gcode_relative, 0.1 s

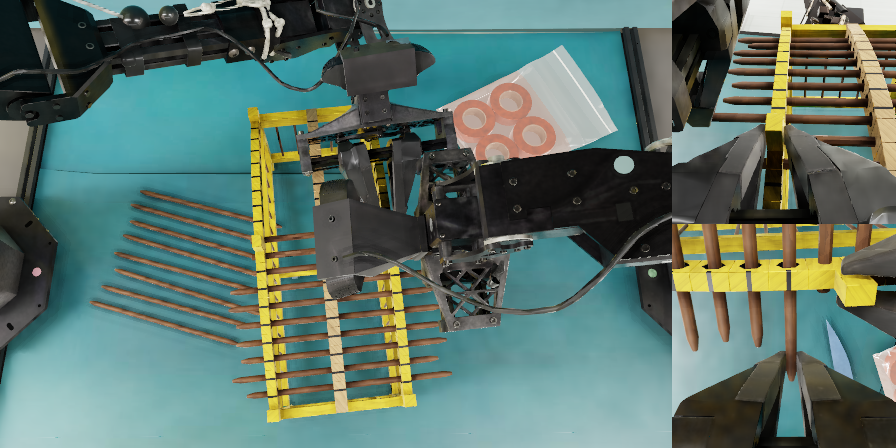R -5 -94 177, 10 1 -99, 99 11 10, 4. L 21 -43 190, -94 -15 -31, -15 99 -2, 9. Camera -135 6 694, 29 1 -96, 0 -100 -1

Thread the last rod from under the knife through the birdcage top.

T1 G91 G1 X-1.2 Y5.0 Z-0.1 A0.0 B0.0 C0.0 S0.0
T2 G91 G1 X0.0 Y0.0 Z0.0 A0.0 B0.0 C0.0 S0.0
